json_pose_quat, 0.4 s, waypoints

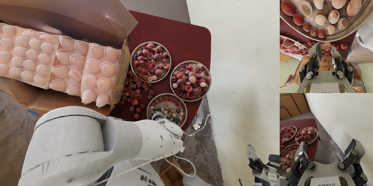R 456 -350 297, 92 25 -29, 25 -97 -2, 126. L 318 60 88, 10 17 -98, -98 -14 -13, 30. Camera 389 200 704, -3 -2 -100, 53 -85 0
{"right": {"position": [0.456, -0.350, 0.297], "rotation": [0.083, -0.798, -0.097, -0.589], "gripper": 0.126}, "left": {"position": [0.318, 0.060, 0.088], "rotation": [0.099, -0.755, 0.648, 0.017], "gripper": 0.030}}

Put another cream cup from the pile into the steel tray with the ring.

{"left": {"position": [0.321, -0.032, 0.074], "rotation": [0.054, -0.763, 0.642, -0.056], "gripper": 0.024}}
